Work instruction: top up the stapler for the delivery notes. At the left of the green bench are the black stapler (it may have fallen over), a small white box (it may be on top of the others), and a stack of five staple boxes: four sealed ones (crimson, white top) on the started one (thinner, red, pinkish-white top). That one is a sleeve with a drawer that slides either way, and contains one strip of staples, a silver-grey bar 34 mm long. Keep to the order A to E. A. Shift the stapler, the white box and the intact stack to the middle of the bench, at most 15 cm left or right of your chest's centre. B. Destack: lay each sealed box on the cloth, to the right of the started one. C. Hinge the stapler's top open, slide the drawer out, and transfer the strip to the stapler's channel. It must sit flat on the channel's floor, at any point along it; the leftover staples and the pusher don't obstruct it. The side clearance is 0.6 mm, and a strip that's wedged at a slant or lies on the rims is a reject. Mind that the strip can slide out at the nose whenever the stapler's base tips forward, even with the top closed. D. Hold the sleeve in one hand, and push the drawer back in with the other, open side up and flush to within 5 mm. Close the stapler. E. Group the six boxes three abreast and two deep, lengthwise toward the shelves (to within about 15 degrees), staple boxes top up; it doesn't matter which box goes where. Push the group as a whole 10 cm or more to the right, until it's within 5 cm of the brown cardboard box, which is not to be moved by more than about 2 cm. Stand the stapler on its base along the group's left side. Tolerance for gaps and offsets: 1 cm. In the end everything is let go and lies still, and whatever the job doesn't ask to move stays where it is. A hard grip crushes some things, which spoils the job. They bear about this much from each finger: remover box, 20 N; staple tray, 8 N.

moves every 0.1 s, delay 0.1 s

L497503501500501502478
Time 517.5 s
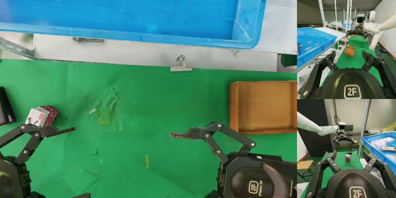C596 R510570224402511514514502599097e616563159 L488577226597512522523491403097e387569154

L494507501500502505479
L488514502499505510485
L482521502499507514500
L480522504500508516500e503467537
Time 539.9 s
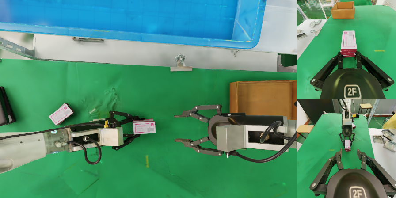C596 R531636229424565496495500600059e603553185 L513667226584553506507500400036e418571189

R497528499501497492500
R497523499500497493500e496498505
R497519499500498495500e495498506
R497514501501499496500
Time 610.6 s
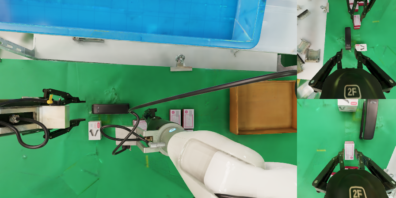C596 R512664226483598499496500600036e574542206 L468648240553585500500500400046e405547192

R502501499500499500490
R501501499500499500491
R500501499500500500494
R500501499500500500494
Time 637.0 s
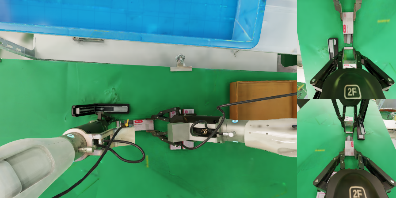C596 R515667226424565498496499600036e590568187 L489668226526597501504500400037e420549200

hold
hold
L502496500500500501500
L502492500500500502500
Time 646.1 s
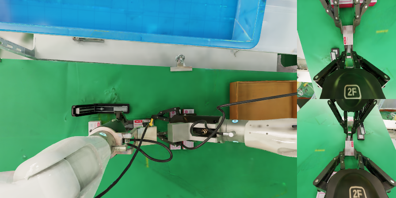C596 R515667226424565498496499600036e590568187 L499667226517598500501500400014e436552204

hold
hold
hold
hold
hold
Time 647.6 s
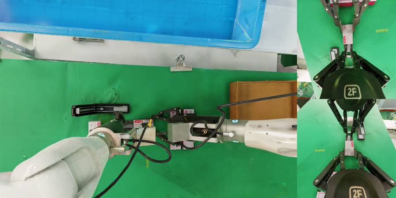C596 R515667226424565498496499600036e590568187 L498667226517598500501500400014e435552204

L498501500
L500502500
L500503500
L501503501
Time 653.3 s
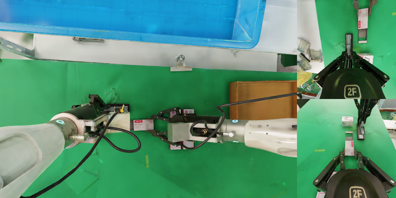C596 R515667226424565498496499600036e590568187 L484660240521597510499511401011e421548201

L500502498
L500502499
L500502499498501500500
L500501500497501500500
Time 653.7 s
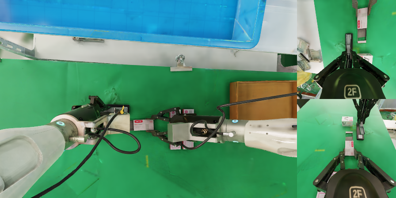C596 R515667226424565498496499600036e590568187 L484660240521597509498510401011e421548201

L500501500496500500500
L500500499495500501500
L500500499496500501500
L500500499496501500500
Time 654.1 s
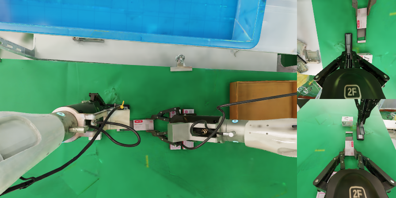C596 R515667226424565498496499600036e590568187 L484660240521598504498504400011e424548202

hold
L501499500
hold
hold
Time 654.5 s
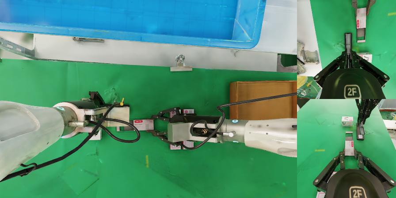C596 R515667226424565498496499600036e590568187 L484661240521598501498502400011e426548203

L501499500500500500514
hold
hold
L500500501500500500493
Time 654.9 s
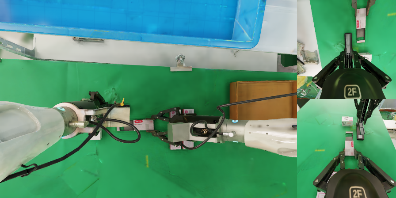C596 R515667226424565498496499600036e590568187 L484660240521598501498502400024e427548203

L500500501500500500491
L500500500500500500493
hold
hold
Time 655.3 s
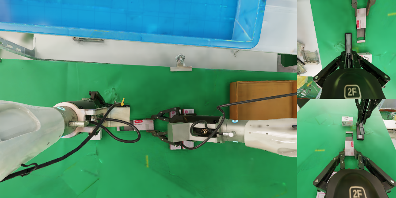C596 R515667226424565498496499600036e590568187 L484660240521598501497502400015e427547203

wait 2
L500498500
L500496500
L500491500
L500488499
L501491488500499499500
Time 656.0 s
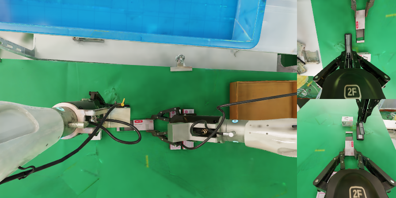C596 R515667226424565498496499600036e590568187 L484657240521598501497502400015e425546203

L502496478500498498500
L500499485
L498503488500499499500
L499505487499498499500
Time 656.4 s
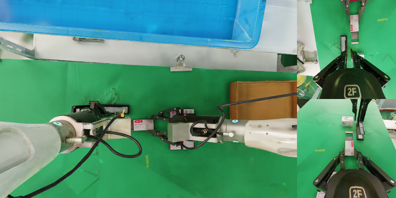C596 R515667226424565498496499600036e590568187 L485656233523597502500502400015e421546201

L499507486
L500505490500499499500
L500504491
L498506493499499499500
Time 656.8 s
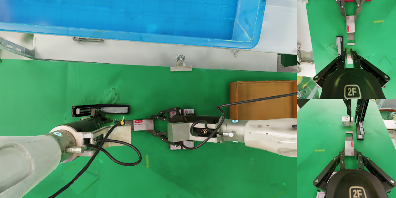C596 R515667226424565498496499600036e590568187 L486657228524597501501501400015e418547200

L499507495
L499507496
L499507496499499499500
L499506496
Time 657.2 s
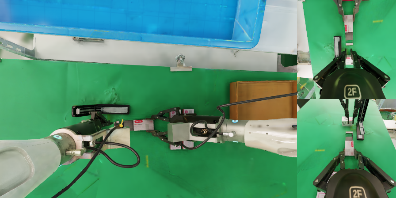C596 R515667226424565498496499600036e590568187 L486659226525597501502500400015e417549199

L499503498
hold
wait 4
L500506500
L501511500
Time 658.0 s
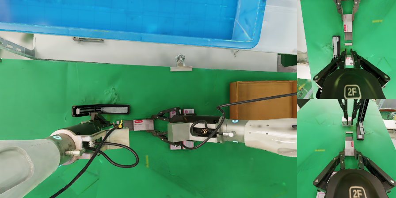C596 R515667226424565498496499600036e590568187 L486661226526597500503499400015e417550198

L505517500
L509520500501500500500
L516514500
L521507500
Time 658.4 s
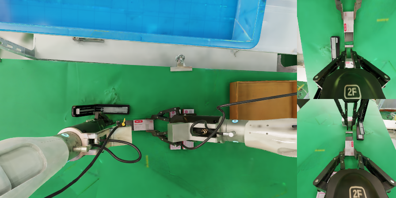C596 R515667226424565498496499600036e590568187 L488668226526597501504500400015e420554199

L526501501
L525501499
L522500499
L518500499
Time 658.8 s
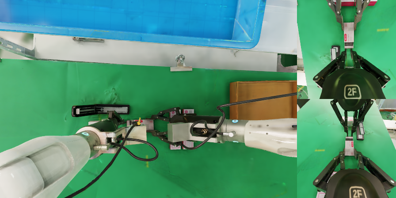C596 R515667226424565498496499600036e590568187 L499668226526596501504500400015e427555201

L511500500
L507500500
R500500500500500500514 L500498500
R500500500500500500512 L496495500
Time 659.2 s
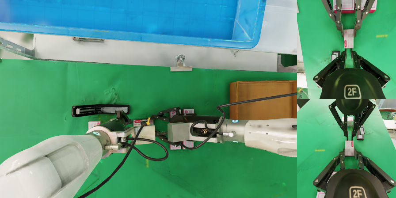C596 R515667226424565498496499600038e590568187 L502668226526596501503500400015e430555202

R500500500500500500508 L493494500
L494493500
L493489500500500499495
L492485501500501498495
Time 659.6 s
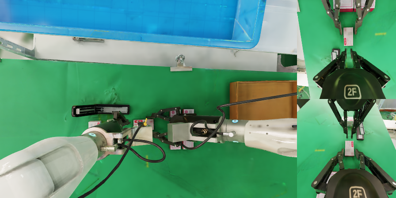C596 R515667226424565498496499600047e591568186 L499665226527596501503500400014e426553201

R501497500 L485477501500501497495
R502494500 L482470501499501496495
R503494501 L482473502499501496495
R500492506500501498500 L477479502499500495495
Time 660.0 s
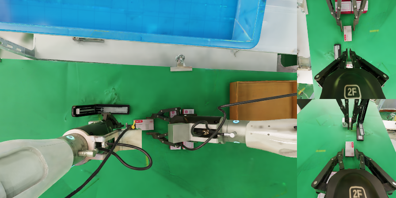C596 R515665226424565498496500600047e592567186 L493655226532595500501499400004e417549199

R496489509 L470483500499500495500
R495488511501500498500 L470486501499499496500
R490492514500501496500 L470491501500500495500
R483493520500501496500 L466495501501500495500e469505476
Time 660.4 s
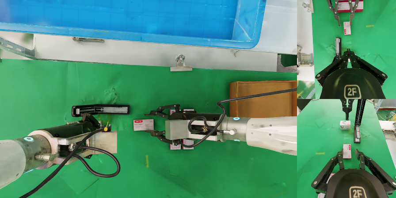C596 R512661230427568498499501600047e594564187 L482649226539592499498499400000e405547192

R479492522501501496500 L462498500501498496500
R487496512 L478498500500498497500
R489500509501500498500 L478498500500499497500
R487504510500501496500 L472497500500501496500
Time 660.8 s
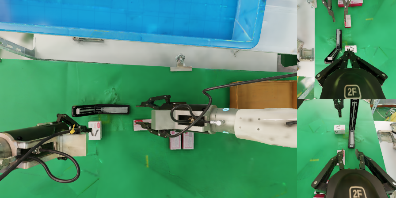C596 R506660236429571500500501600047e591561191 L471648226544590500499501400000e396548184

R480501514500501496500 L461498500499499496500
R488500508 L479498500499499497500
R493503503501500498500 L482499507499499496500
R496507502 L480498513499501494500
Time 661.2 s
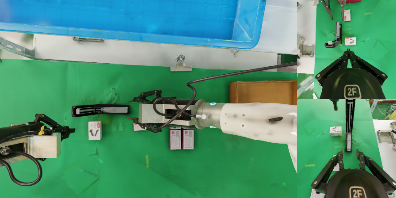C596 R501661239432574501502501600047e587560194 L459648227548588500498501400000e393548180

R496504502500500499500 L480500512499499496500
R498502501 L496499513499500496500
R500501500 L504499517499501496500
L506499517500500496500
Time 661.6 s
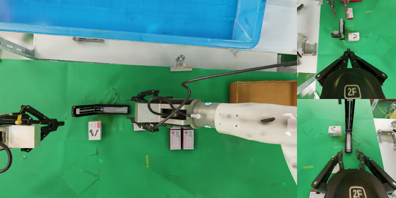C596 R500662240433574501502501600047e586560195 L453649232552585499498500400000e396549184

L506498513
L504499510499500498500
L505498509e522495518
L505498504
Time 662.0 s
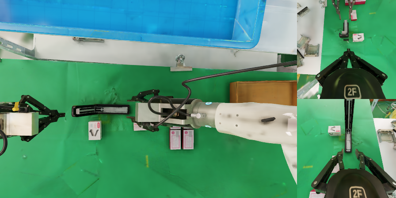C596 R500662240433574501502500600047e586560195 L454649238555584499498500400000e404549191

L505498504501500499500
L504500505
L505500506e507499505
L506499505501500499500
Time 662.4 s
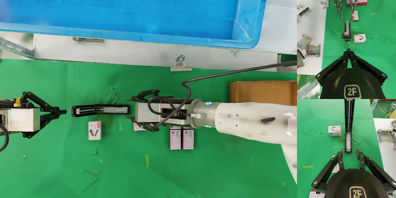C596 R500662240433574501502500600047e586560195 L455649240555583500499501400000e407549193

L505498503
hold
hold
hold
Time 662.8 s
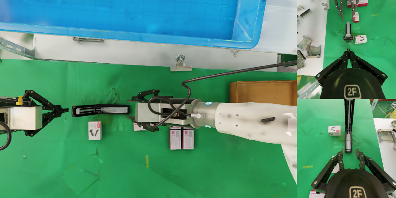C596 R500662240433574501502500600047e586560195 L456649241556583501498502400000e407549193

hold
R497503499
R495506498500501500500
R491512497
R490516496
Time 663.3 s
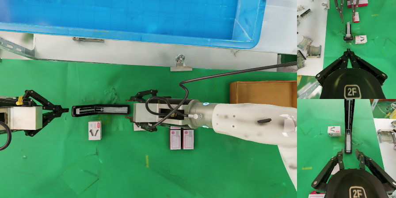C596 R498664239433574502503500600047e585561194 L456648241556583501498502400000e407549193

R491513497
R494508498
R498504500500501500492
R500502500500501500492
